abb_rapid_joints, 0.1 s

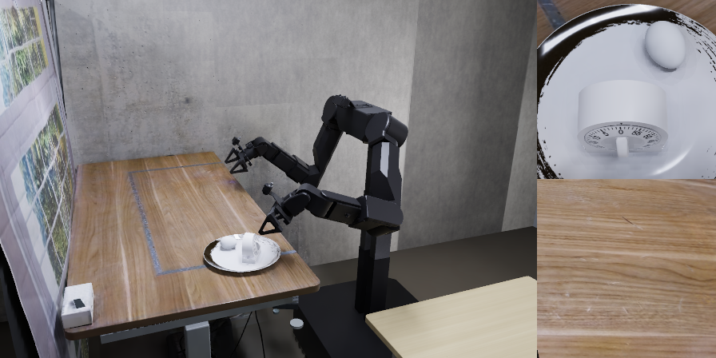R joints -18 12 -2 -111 -4 3 71, 612 -272 114, 84 -10 -53, -1 -99 17, 99. L joints 32 -42 -2 78 54 -35 -69, 648 385 127, 64 -36 -68, -50 -86 -2, 99. Torso joints 60. Base. Camera 1062 1712 792, -29 -90 -34, -95 30 0
T_ROB_R: MoveAbsJ [-18.0,11.6,-1.8,-110.8,-3.8,3.1,71.3], vmax, fine, tool0;
T_ROB_R: g_MoveTo 98.9;
T_ROB_L: MoveAbsJ [32.3,-42.0,-1.6,78.1,53.6,-35.0,-69.0], vmax, fine, tool0;
T_ROB_L: g_MoveTo 99.1;
Set_torso [60.0];
Set_base [0.0,0.0,0.0];

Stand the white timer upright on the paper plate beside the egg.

T_ROB_L: MoveAbsJ [31.6,-43.9,-1.8,78.9,54.9,-34.3,-68.3], vmax, fine, tool0;
T_ROB_L: g_MoveTo 100.0;
